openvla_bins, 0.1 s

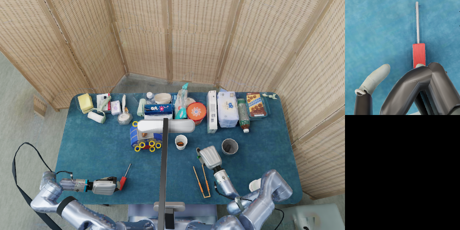R 139 217 1183, -51 18 84, -33 -95 0, 8, tips -7 96 110, -23 112 141, -32 79 99, -43 85 79, -59 88 69. L -312 347 1201, 11 6 99, 91 39 -12, 38, tips 15 91 123, 34 129 144, 27 81 76, 46 85 70, 60 86 57. Camera 1303, -1 -45 -89

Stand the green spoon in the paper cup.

122 119 127 121 124 145 0 128 128 128 128 128 128 128 128 128 128 128 128 128 128 128 128 128 128 128 128 128 109 128 128 128 128 128 128 128 128 128 128 128 128 128 128 128
